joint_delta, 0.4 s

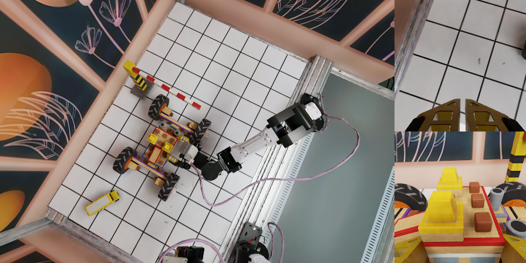R joints 56 132 80 40 59 10, 419 80 126, 99 -4 -11, -4 -100 0, 63. L joints 18 55 51 -52 1 1, 238 381 183, 53 17 -83, 29 -96 -1, 0. Camera 302 123 924, 8 -16 -98, -89 -46 0

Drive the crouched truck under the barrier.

R502494497498507503512 L493504504503497495500
